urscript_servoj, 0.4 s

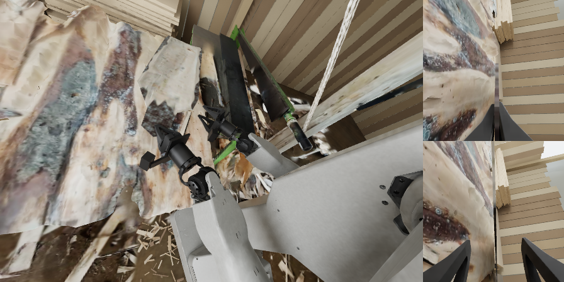R joints 5 -10 43 107 75 -9 7, 475 164 449, 80 60 -5, 16 -15 98, 49. L joints -37 5 11 -132 89 -10 -14, 403 361 486, 94 31 -12, 17 -14 98, 4. Camera 158 461 885, 34 -51 -79, -37 -85 38
servoj([0.0793, -0.1718, 0.7423, 1.8603, 1.3039, -0.1646, 0.1269]) # right
rq_move(116) # right
servoj([-0.6536, 0.0883, 0.1879, -2.3053, 1.5450, -0.1831, -0.2482]) # left
rq_move(245) # left

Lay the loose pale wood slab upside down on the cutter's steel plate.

servoj([0.0429, -0.1225, 0.7439, 1.7970, 1.3176, -0.1862, 0.1238]) # right
rq_move(154) # right
servoj([-0.6536, 0.0883, 0.1879, -2.3054, 1.5450, -0.1832, -0.2473]) # left
rq_move(255) # left
